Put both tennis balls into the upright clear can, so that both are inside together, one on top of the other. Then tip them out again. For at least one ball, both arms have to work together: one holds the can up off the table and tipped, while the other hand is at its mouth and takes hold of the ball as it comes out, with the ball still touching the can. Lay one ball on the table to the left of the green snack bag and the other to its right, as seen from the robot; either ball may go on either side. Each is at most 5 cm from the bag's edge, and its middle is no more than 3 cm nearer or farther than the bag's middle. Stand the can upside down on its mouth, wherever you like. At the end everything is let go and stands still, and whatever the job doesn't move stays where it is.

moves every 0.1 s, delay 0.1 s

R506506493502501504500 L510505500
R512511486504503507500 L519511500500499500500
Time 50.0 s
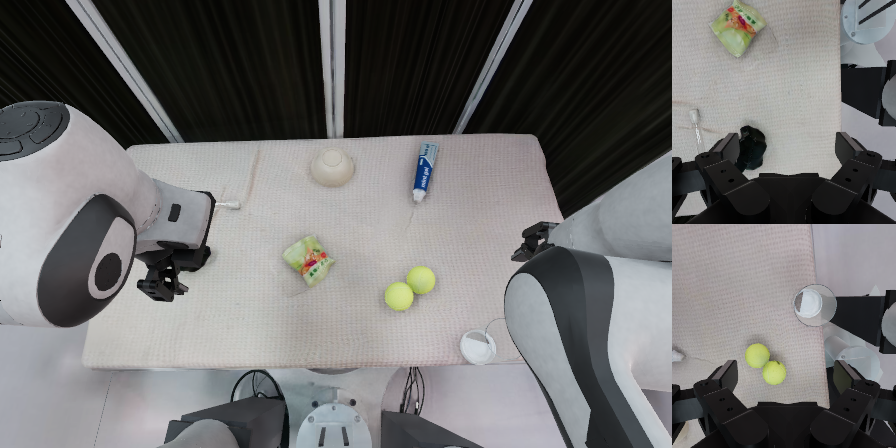C567 R569637283501600500489500401085e556555164 L441640292502600499493499400085e433555175

R519519477506504512500 L532518500499498499500
R523525471508505515500 L542525500499497499500
R522527468510505516500 L544529499499497499500
R520528467511505516500 L544531499498497499500
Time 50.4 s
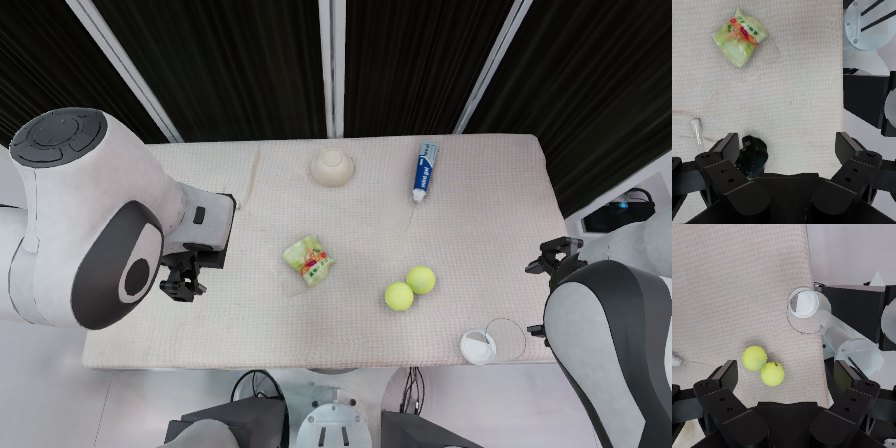C567 R576641278491600502484501401085e557557161 L449643293502600499494500400085e433554177

R518528467512505516500 L544531499498496498500
R517528468512505516500 L543530499498496498500
R517528469512505517500 L544531499498496498500
R517527470513505517500 L545531499498496498500
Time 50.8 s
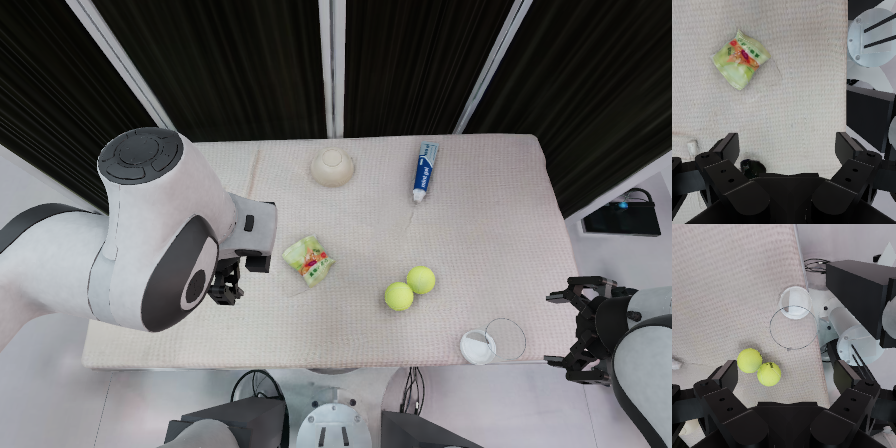C567 R584649268476597510478504403085e556562153 L462650293503600499496499400085e434551182

R517527472513505517500 L544531499498496499500
R517526473512505516500 L545531499498496499500
R518526474512505516500 L545531499498496499500
R518526475511505515500 L545530500498496498500
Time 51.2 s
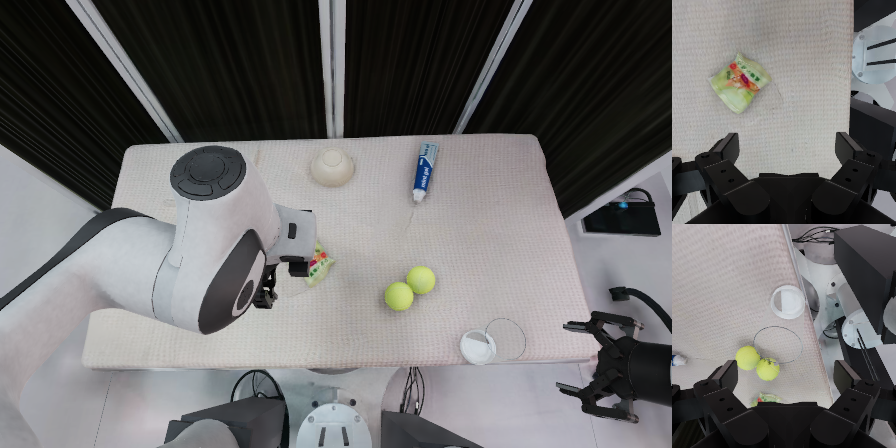C567 R592656259460589521471509405085e554565149 L474657293504600499498499400085e435549189

R518527477510505515500 L546529501498496498500
R517528478509505515500 L547528502498496498500
R516527480508505515500 L547528502497496498500
R515525485507505515500 L548528502497496498500
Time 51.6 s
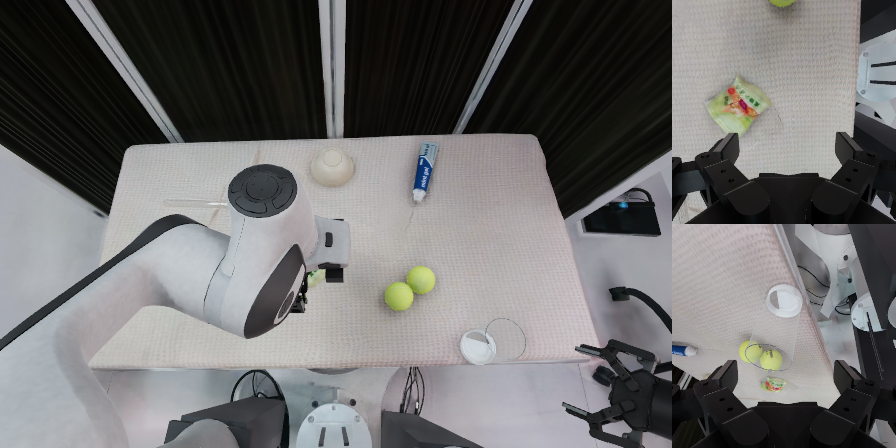C567 R597663252448579533463514408085e556565149 L486665293505600499500499400085e438547198

R514523489507505516500 L549529502497496498500
R512521492507505516500 L549529502497496498500
R508520496507504516500 L549530502497496498500
R505519499507504516500 L550530502497496498500
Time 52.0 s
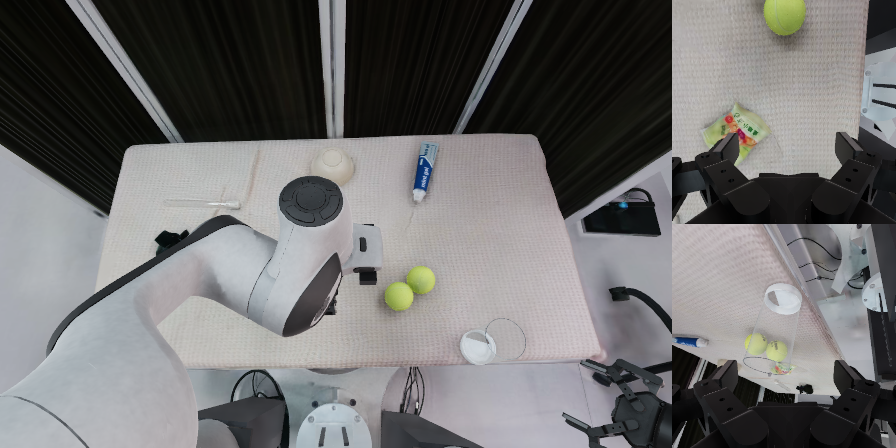C567 R600669248439566543454515412085e564562153 L499671293506600498503498400085e443546209

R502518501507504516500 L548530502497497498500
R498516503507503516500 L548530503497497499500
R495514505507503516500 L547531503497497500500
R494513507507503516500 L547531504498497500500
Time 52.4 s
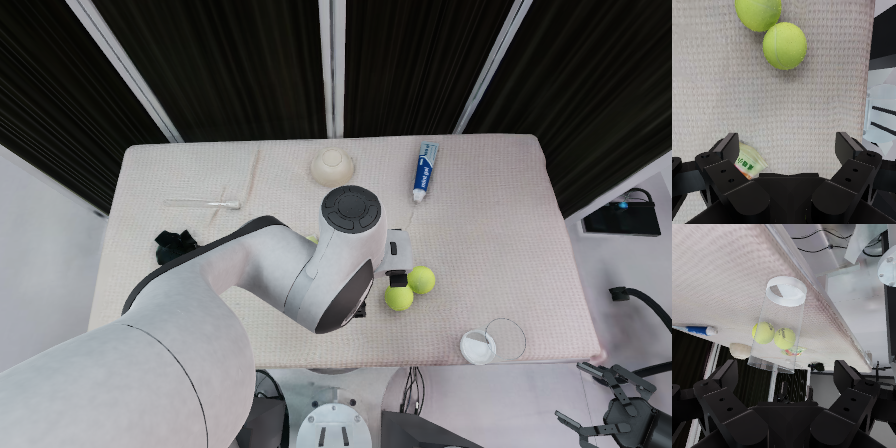C567 R600674248432552551447513416085e576561157 L512678293508600497505497400085e448547220

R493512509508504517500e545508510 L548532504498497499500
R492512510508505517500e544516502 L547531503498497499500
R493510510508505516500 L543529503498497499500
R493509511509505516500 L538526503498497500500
